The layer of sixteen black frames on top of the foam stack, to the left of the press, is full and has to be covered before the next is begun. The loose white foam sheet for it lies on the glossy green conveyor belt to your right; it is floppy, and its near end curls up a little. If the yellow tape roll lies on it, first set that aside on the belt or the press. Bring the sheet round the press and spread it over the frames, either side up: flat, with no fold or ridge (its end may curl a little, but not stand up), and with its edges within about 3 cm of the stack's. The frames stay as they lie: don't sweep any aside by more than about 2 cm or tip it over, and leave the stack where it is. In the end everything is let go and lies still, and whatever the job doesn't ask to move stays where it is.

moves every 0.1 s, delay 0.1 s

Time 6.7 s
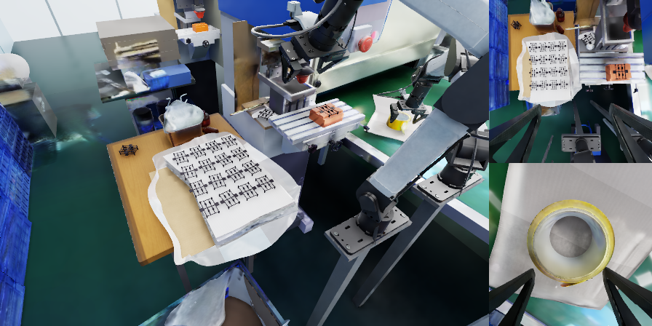C541 R681660497500599513600501490098 L533559393480589540588499547098

R504507517503499500500
R501506508
R499506505
R498504505
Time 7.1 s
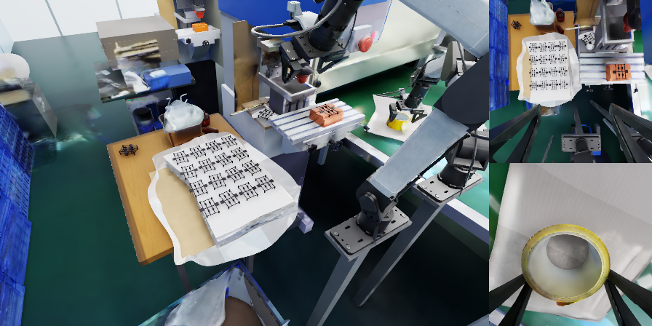C541 R682661502501599516600500490098 L533559393480589540588499547098

R498504508
R497504507
R496505506
R495505505
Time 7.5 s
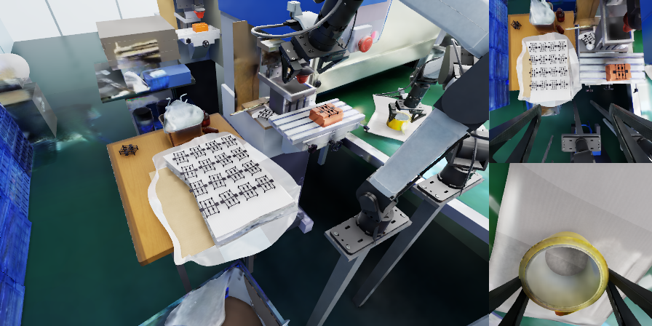C541 R683662505501599517600500490098 L533559393480589540588499547098

R495503503499498501483
R494502500499498501483
R495502500499499500490
R495502500499499500492
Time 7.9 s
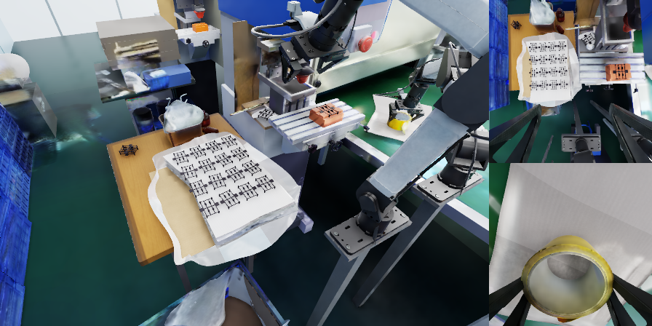C541 R683663506500599517600501491089 L533559393480589540588499547098

R496501500499499500492
R497501499499499500492
R497502499
R497502499
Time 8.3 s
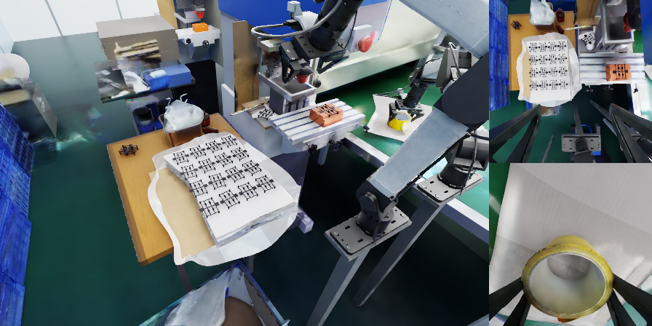C541 R683663506501599516600501491089 L533559393480589540588499547098

R497501499
R497502499
R497501499
R498501500
R498501500
R498501500
R498501500
hold
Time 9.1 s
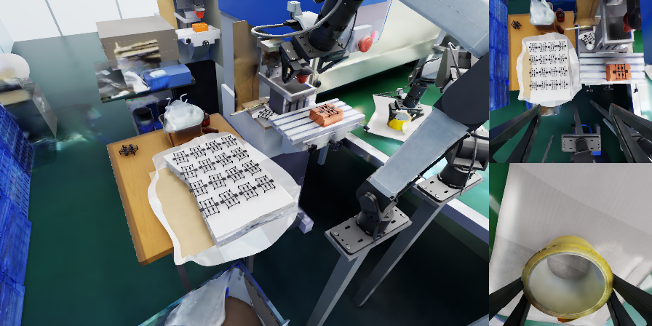C541 R683663506501599516600500491089 L533559393480589540588499547098

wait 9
R499492499
R499483499
R501468499
R502454499
R513448491501503500490
R526442487504507499490
R529443491506507498490
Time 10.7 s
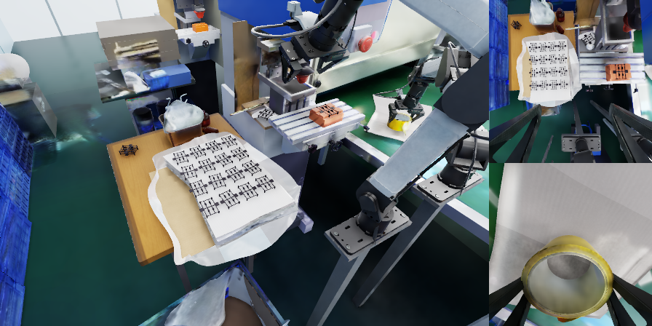C541 R681660500499600508600502491089 L533559393480589540588499547098

R540447490508510498490
R546455488509511497490
R544463484508511497490
R546465484509511497490
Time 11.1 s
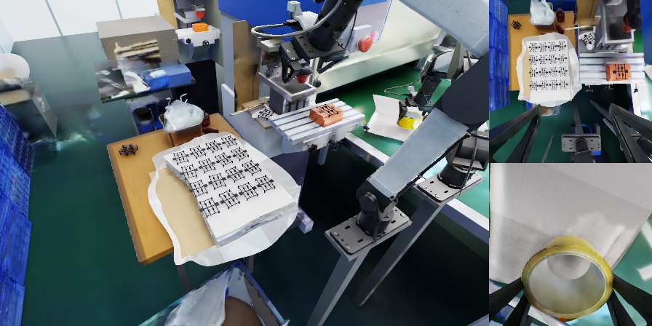C541 R690655492499600507598502482089 L533559393480589540588499547098

R548464488510512496490
R546462490510511495490
R548463489511511495490
R548465487510511495490
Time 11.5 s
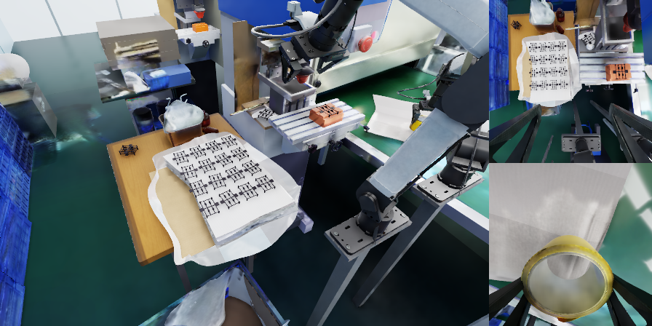C541 R700654484500600507596502473089 L533559393480589540588499547098

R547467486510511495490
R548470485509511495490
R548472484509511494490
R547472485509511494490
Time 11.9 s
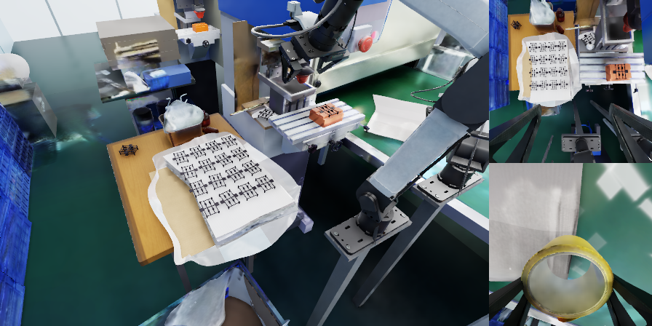C541 R710655476500600507593502462089 L533559393480589540588499547098

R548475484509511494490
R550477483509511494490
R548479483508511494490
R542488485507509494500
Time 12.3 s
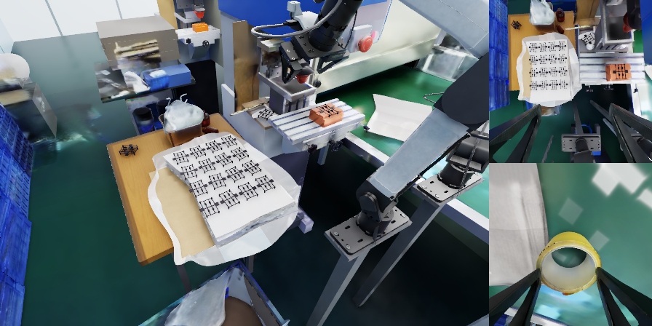C541 R721656469502600509588503453079 L533559393480589540588499547098

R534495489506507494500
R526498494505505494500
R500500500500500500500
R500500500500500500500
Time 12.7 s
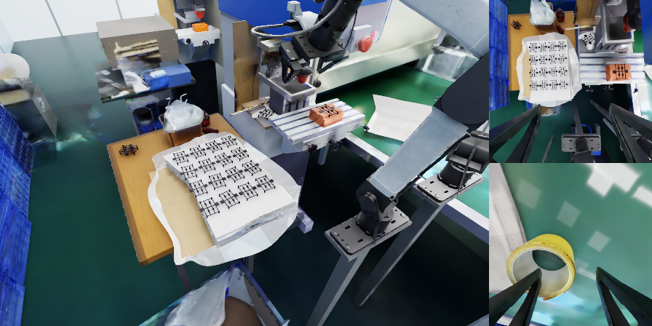C541 R726657466504599511586502449079 L533559393480589540588499547098

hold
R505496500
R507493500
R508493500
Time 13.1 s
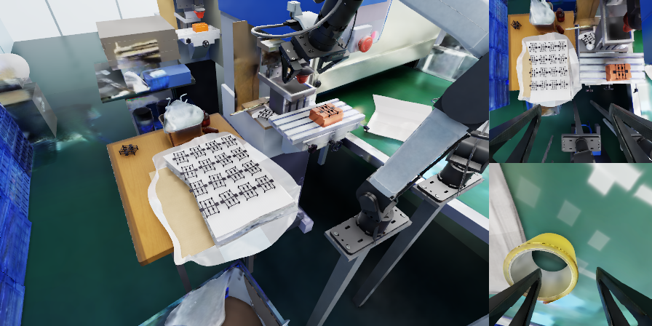C541 R724659466503599510586503449079 L533559393480589540588499547098

R508493500
R508496499500501499485
R508500498498501499485
R507503498497501500475
R506506496495501500482
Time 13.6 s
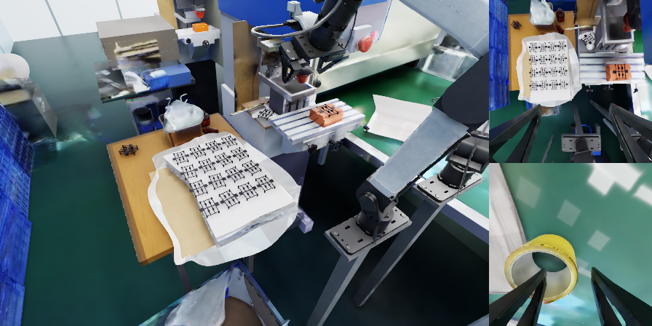C541 R725659467503599510586503449056 L533559393480589540588499547098

R505505494495501500491
R505504494495501500482
R506504494495501500483
R506503495496501500491
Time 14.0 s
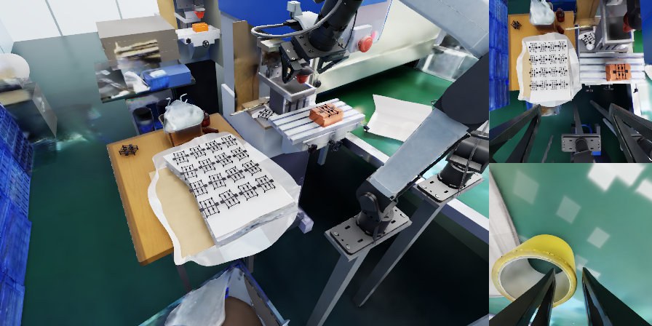C541 R725662466501600505586502449031 L533559393480589540588499547098

R505501495497501500470
R504499494497501499470
R504497496499501499489
R505497497499501499491
